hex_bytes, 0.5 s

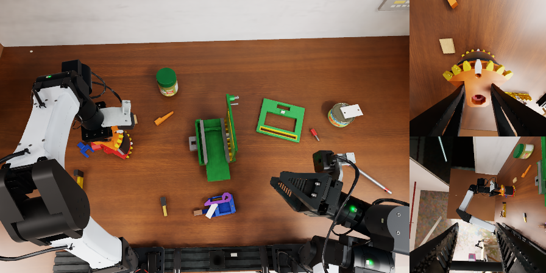R 144 487 96, -91 -3 42, -1 100 6, 61. L -289 673 271, -1 100 -1, 24 -1 -97, 40. Camera 785, -1 93 36, 100 1 0

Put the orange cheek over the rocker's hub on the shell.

8008008008008008005C97FE80286D80180080BFFF
